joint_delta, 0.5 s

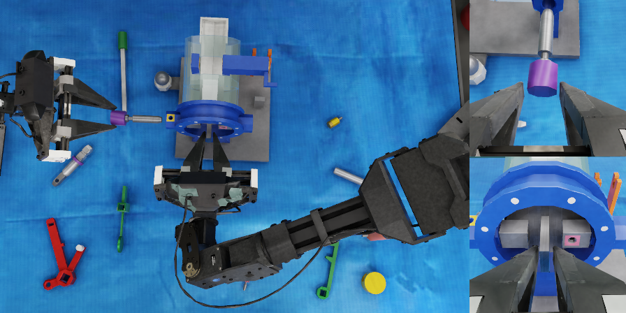R joints 21 51 -22 -65 100 124, 9 23 108, 96 -1 -28, -1 -100 0, 7. L joints 17 -19 76 29 -27 -16, 42 180 107, 3 -85 -52, -100 -3 -2, 22. Camera -168 -2 809, 21 -2 -98, 1 -100 2

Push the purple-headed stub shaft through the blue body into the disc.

R500500500500500500493 L482521488453491538478
